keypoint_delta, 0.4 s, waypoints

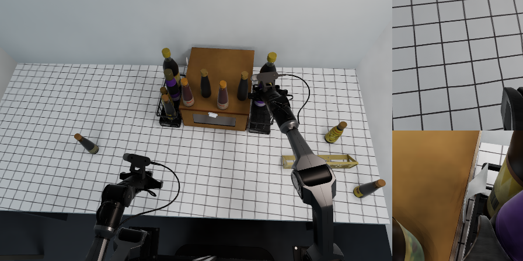R 190 868 594, -4 65 75, 100 0 5, 47. L -246 850 248, 13 85 51, 97 0 -25, 0. Camera 1029, -9 90 43, 100 10 0

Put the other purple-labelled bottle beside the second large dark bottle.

R501502500477501498522500500 L500500500501499500501499500
